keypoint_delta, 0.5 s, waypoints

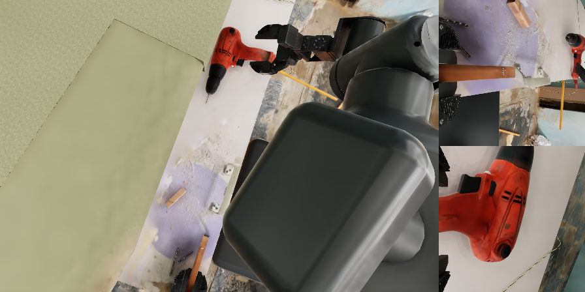R 108 804 487, -75 58 33, 20 -29 94, 76. L -74 817 -213, 28 46 84, 95 0 -32, 18. Camera 845, 0 98 20, 100 0 0

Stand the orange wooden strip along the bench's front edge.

R498523500500500501500500501 L500502500489504503512504495
